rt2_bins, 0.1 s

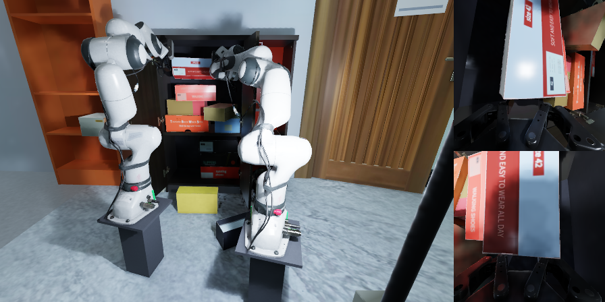R 755 149 975, 77 59 -23, 22 9 97, 57. L 624 438 985, 85 -1 -52, -51 -22 -83, 57. Camera -730 -333 921, 91 26 -33, 27 -96 1

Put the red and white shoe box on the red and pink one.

0 136 131 124 130 124 127 95 136 131 124 130 125 129 94
